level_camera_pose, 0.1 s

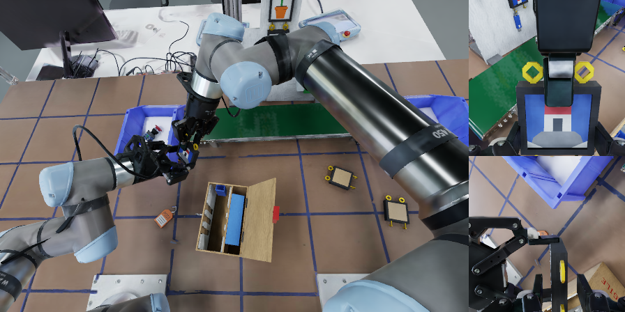R -156 533 283, -40 85 -35, 65 53 54, 38. L -179 574 264, 57 67 48, 65 -1 -76, 72. Camera 814, -5 91 41, 100 6 0
R461633321460585465565553554038 L455644316557567548565499424072

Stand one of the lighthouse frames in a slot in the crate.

R461634321459584465565554554004 L455644316557567548565499424060
